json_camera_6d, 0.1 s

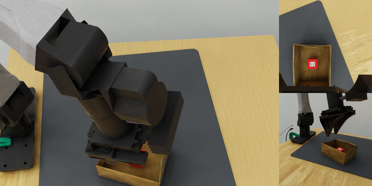R -45 99 624, 31 60 74, -29 80 -53, 48. Camera 683, 0 -56 -83
{"arm": {"position": [-0.045, 0.099, 0.624], "rotation": [0.908, 0.050, -0.416, -0.286, 0.799, -0.529], "gripper": 0.048}}

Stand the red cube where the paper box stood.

{"arm": {"position": [-0.039, 0.078, 0.634], "rotation": [0.901, 0.049, -0.431, -0.296, 0.797, -0.527], "gripper": 0.045}}
